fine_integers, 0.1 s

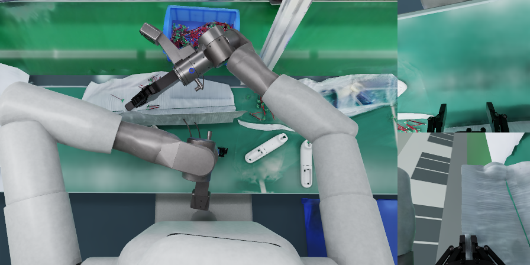R 349 186 234, -55 82 -12, 23 2 -97, 9. L 277 -14 53, 24 -8 -97, 14 99 -5, 63. Camera 152 13 854, 21 1 -98, 1 -100 -1
34947,18588,23360,-15653,-6537,2946,860,27707,-1440,5349,1943,28822,-953,6342

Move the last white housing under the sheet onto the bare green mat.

34927,18610,23355,-15664,-6531,2953,0,28131,1725,5551,414,28867,-469,6366
